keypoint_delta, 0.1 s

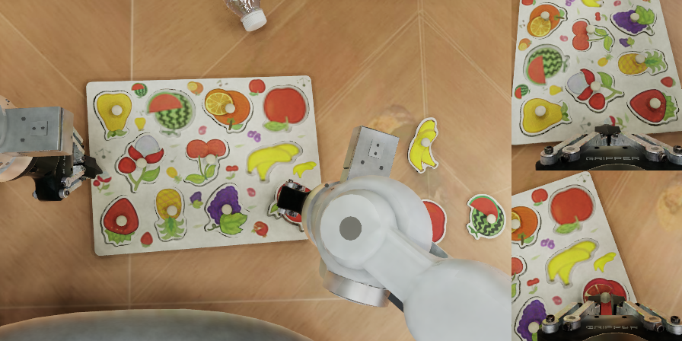R 210 821 95, 5 98 20, 97 1 -26, 12. L -43 828 124, 43 90 1, 1 0 -100, 0. Camera 846, 18 97 15, 98 -18 0

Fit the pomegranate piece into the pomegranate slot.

R500500500505500499496500501 L499503498498500498498500498
